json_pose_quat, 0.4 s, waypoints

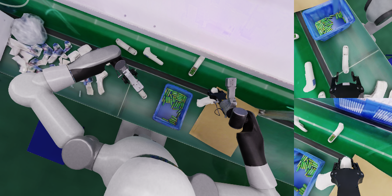R 457 -277 115, 50 23 -83, 40 -91 0, 44. L 352 209 97, -12 -26 -96, -89 46 -2, 54. Camera 252 72 1005, 3 1 -100, 36 -93 0
{"right": {"position": [0.457, -0.277, 0.115], "rotation": [0.061, -0.937, -0.198, -0.281], "gripper": 0.044}, "left": {"position": [0.352, 0.209, 0.097], "rotation": [0.119, 0.511, -0.847, 0.083], "gripper": 0.054}}

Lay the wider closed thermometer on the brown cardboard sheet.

{"right": {"position": [0.421, -0.395, 0.091], "rotation": [0.051, -0.942, -0.181, -0.278], "gripper": 0.000}, "left": {"position": [0.350, 0.217, 0.093], "rotation": [0.115, 0.484, -0.866, 0.063], "gripper": 0.053}}
